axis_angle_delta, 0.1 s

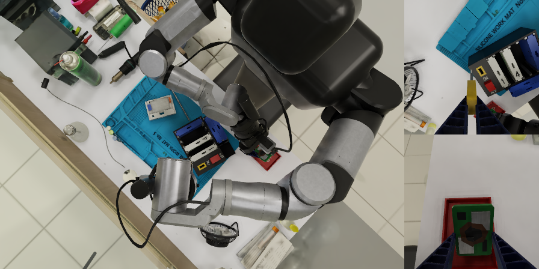R 186 179 59, 0 73 -68, 100 -1 0, 46. L 435 38 264, 0 0 -100, -72 -69 0, 11. Camera 352 21 1051, -6 -5 -100, -69 72 0

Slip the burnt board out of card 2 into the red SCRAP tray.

right position: -0.4 0.0 -1.2; rotation: -0.92 -0.04 0.40 1.3; gripper: 3.6
left position: 0.0 0.0 0.0; rotation: 0.72 -0.52 -0.46 0.1; gripper: 0.0
